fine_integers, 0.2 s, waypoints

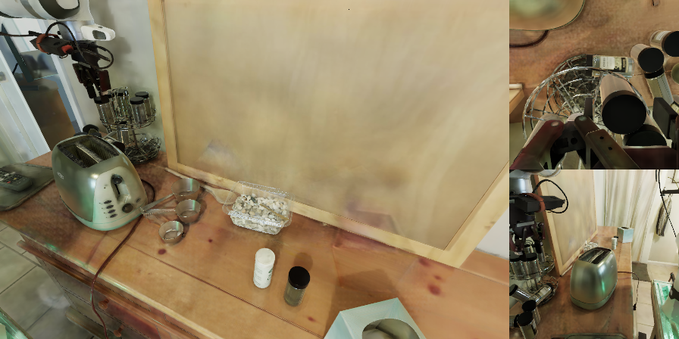R 568 223 239, -3 -1 -100, 7 100 -1, 61. Camera 95 -571 544, 74 34 -58, 46 -89 6
56756,22316,23875,-1075,-31138,201,6058

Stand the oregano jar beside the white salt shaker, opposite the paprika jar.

57203,22323,22875,-1227,-31390,20,6088
